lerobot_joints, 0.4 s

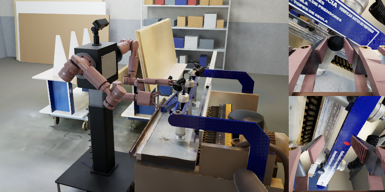R joints -38 79 7 -108 -39 101 -24, 520 -180 187, 100 7 0, -3 41 91, 54. L joints -89 -107 141 -96 93 67 -109, 539 198 185, 100 6 0, 5 -87 49, 32. Camera 933 -1742 806, -32 88 -34, 94 34 0
{"right_j1.pos": -38.0, "right_j2.pos": 78.7, "right_j3.pos": 6.7, "right_j4.pos": -107.9, "right_j5.pos": -38.6, "right_j6.pos": 100.9, "right_j7.pos": -24.3, "right_grip.pos": 67, "left_j1.pos": -89.2, "left_j2.pos": -107.4, "left_j3.pos": 140.7, "left_j4.pos": -95.6, "left_j5.pos": 93.3, "left_j6.pos": 67.1, "left_j7.pos": -108.6, "left_grip.pos": 39}

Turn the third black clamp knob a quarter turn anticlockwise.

{"right_j1.pos": -44.1, "right_j2.pos": 63.3, "right_j3.pos": 10.0, "right_j4.pos": -119.0, "right_j5.pos": -40.9, "right_j6.pos": 95.7, "right_j7.pos": 1.3, "right_grip.pos": 69, "left_j1.pos": -89.2, "left_j2.pos": -107.4, "left_j3.pos": 140.7, "left_j4.pos": -95.6, "left_j5.pos": 93.3, "left_j6.pos": 67.1, "left_j7.pos": -108.6, "left_grip.pos": 27}
